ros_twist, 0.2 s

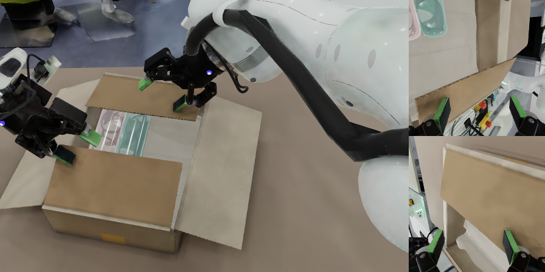R 538 1 155, -1 71 -70, 0 -70 -71, 87. L 381 117 181, -13 -72 -68, -10 -68 73, 86. Camera -99 -88 826, 62 -1 -78, -1 -100 0

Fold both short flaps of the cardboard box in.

right_twist: {linear: {x: -0.008, y: 0.010, z: -0.056}, angular: {x: -0.03, y: 0.02, z: 0.00}}
right_gripper: {position: 0.087}
left_twist: {linear: {x: 0.021, y: -0.025, z: -0.053}, angular: {x: 0.08, y: -0.01, z: -0.01}}
left_gripper: {position: 0.087}
